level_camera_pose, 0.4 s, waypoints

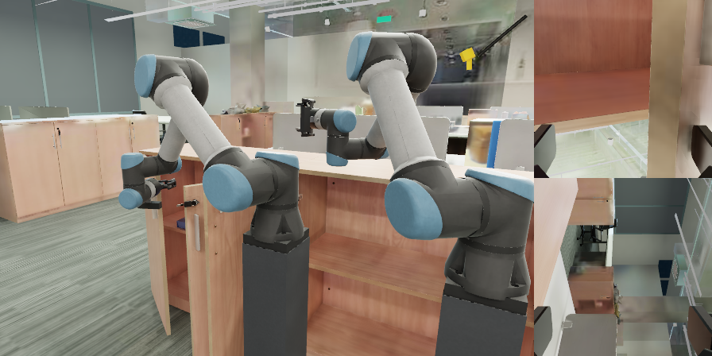R 126 75 1429, -48 0 88, 0 -100 0, 85. L -446 348 1470, 13 0 99, -99 0 13, 85. Camera 678, 0 22 97, 100 0 0
R532519607452500588500400500085 L389587618513500599401500513085

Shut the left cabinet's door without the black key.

R531519607452500588500400500085 L395587621513500599401500513085
